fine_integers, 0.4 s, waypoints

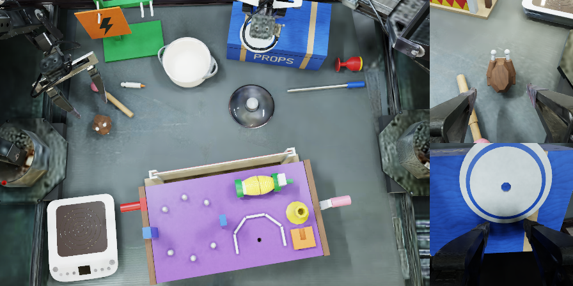R 328 -101 102, 2 0 -100, 17 99 0, 41. L 123 310 57, -73 -41 -55, -49 87 -1, 63. Camera -163 12 949, 21 1 -98, -2 -100 -1
32785,-10058,10244,2653,31113,33,4103,12314,31047,5734,5363,-20983,3061,6280

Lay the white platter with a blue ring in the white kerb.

30995,-9369,10243,2439,31279,-5,4182,12327,31049,5737,5384,-21000,3058,6320
